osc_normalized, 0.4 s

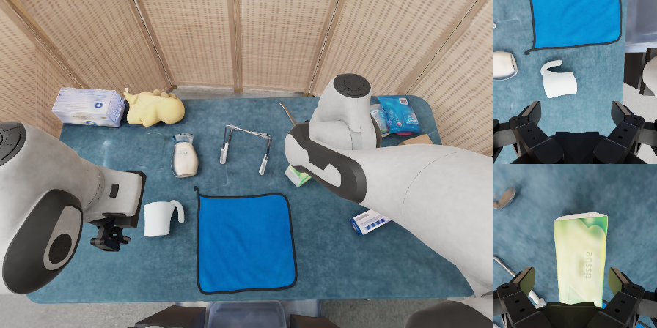R 577 -165 125, 0 2 -100, -76 -65 -1, 85. L 322 262 305, -4 -1 -100, -100 -5 4, 85. Camera 241 -3 866, 36 4 -93, 7 -100 -2

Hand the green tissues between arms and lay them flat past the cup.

[0.000, 0.002, -0.196, 0.000, 0.000, 0.000, -0.99, 0.000, 0.000, 0.000, 0.000, 0.000, 0.000, -1.00]
